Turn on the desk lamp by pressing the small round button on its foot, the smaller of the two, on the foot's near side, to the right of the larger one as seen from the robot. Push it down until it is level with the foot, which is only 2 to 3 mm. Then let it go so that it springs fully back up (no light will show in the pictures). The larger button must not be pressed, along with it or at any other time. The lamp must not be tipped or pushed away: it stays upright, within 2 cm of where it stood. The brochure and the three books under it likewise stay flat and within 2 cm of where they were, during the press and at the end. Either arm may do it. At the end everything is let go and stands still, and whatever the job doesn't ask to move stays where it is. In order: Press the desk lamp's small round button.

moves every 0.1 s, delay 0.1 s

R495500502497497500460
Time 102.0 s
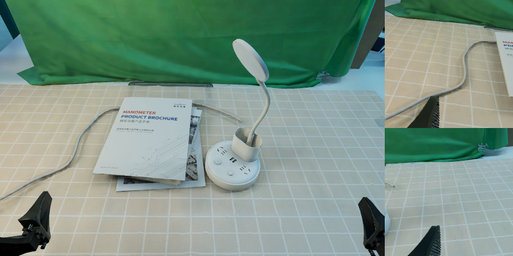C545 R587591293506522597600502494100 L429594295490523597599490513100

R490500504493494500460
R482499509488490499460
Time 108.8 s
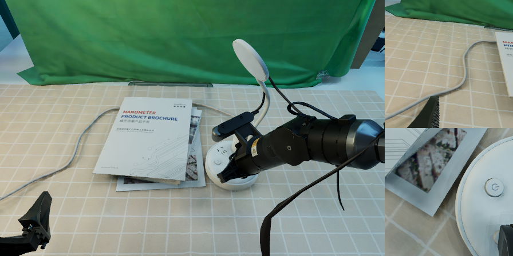C545 R527616329474590536580500560000 L429594295490523597599490513100

R502516495496500497500
R505518492494500496500
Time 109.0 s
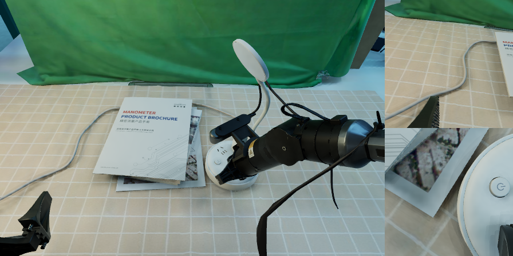C545 R527618329475590534580500560000 L429594295490523597599490513100

R505514492495500497500
R506517489494500496500
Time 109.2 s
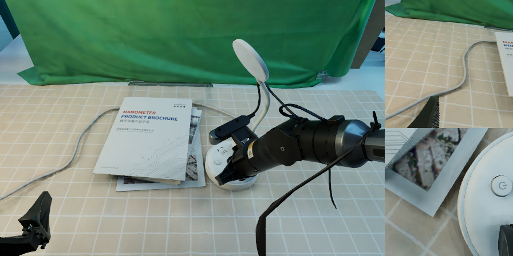C545 R527619329475591534580500560000 L429594295490523597599490513100

R509520487493500495500
R510522485492500494500
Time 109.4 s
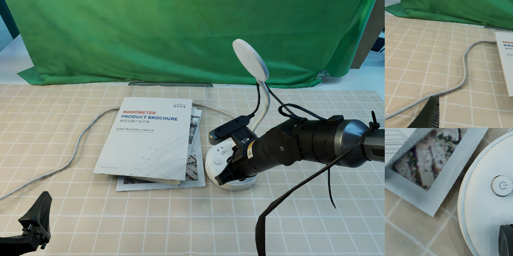C545 R527619329475591533580500560000 L429594295490523597599490513100

R510522485492500494500
R511524484491500494500
R511526482490500493500
R513527480489500493500
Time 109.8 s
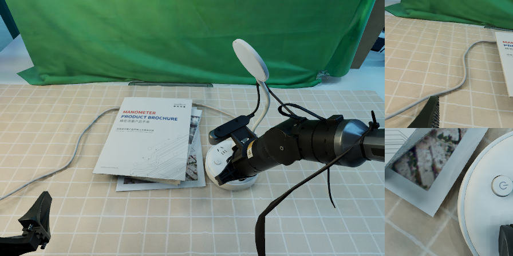C545 R527619329475591533580500560000 L429594295490523597599490513100

R514529479489500492500
R515531478488500492500
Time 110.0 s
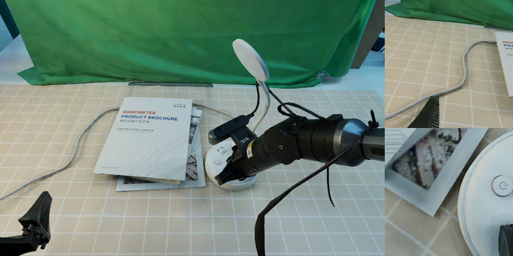C545 R527619329476591533580500560000 L429594295490523597599490513100

R515530478489500492500
R515530478489500492500
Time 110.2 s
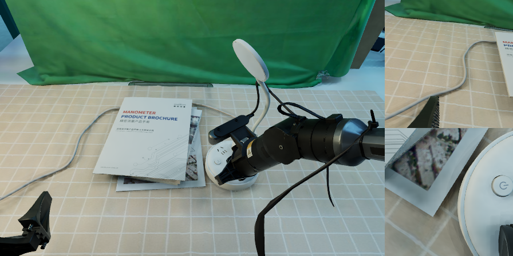C545 R527619329476591533580500560000 L429594295490523597599490513100

R515530478489500492500
R514530478489500493500
R514530478489500493500
R515530478489500492500
R515530478489500492500
R515530478489500492500
R510521484492500495500
R505513491496500498500
R502505496499500500500
R498497502503500502500
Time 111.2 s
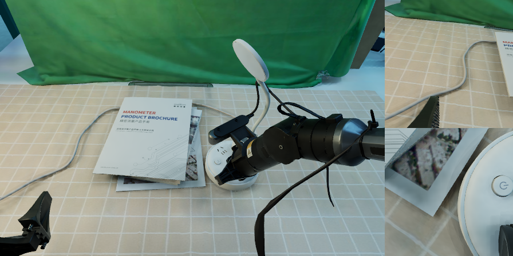C545 R527619329476591533580500560000 L429594295490523597599490513100

R499490501504500503500
R500482500505501504500
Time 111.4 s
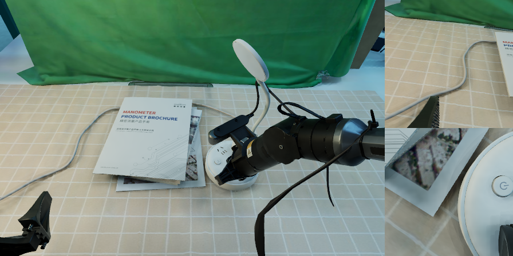C545 R526619329475591533580500561000 L429594295490523597599490513100

R507471491507501505500
R513463482508501506500
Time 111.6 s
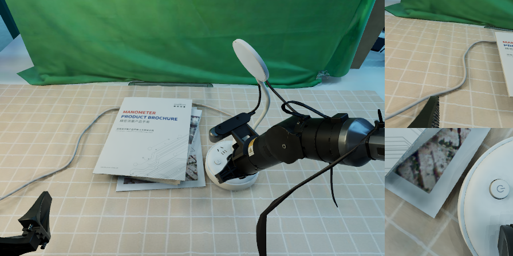C545 R527616329474590535580500560000 L429594295490523597599490513100

R519461474509501506540
R523463469509501506540
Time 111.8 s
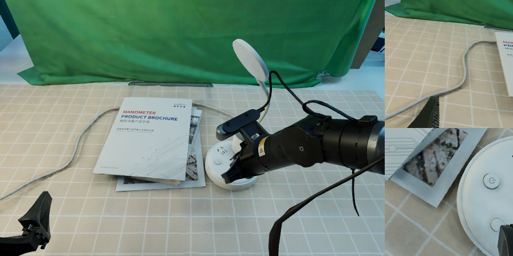C545 R529610325471588539580499560006 L429594295490523597599490513100

R520472473507501505540
R517480478506500504540
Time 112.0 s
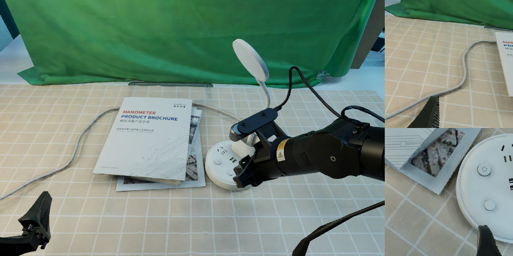C545 R532604321468585543580500560038 L429594295490523597599490513100

R511490487504500502540
R506497493502500501538
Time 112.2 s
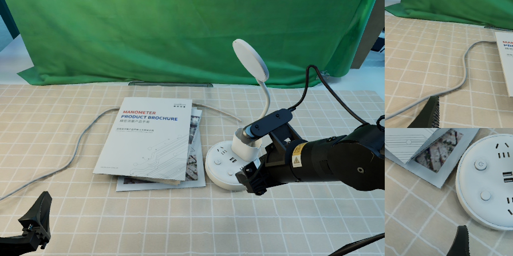C545 R534600317466583545580499560070 L429594295490523597599490513100

R503499497501500501522
R502500498501500501508
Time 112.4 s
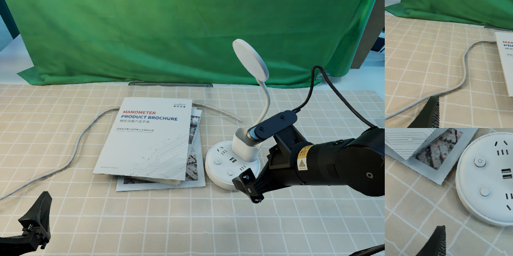C545 R535600317466582546580499560095 L429594295490523597599490513100

R502499498
R502499499
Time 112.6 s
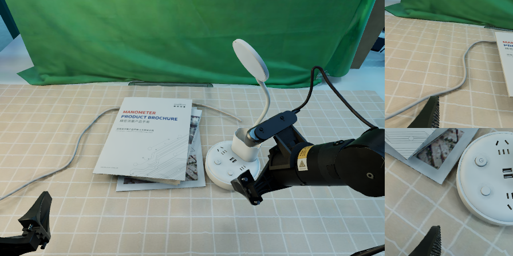C545 R535600316466582545580499561099 L429594295490523597599490513100

R502499500
R502499500
R502499500
R502499500
R502499500
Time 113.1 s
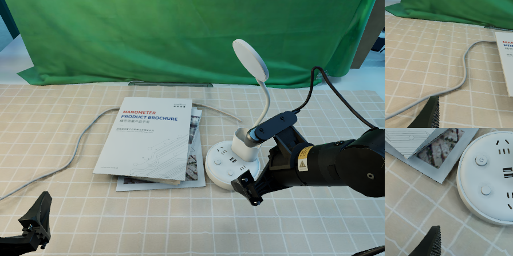C545 R535600316466582545579499561099 L429594295490523597599490513100

R501499500
R501498500
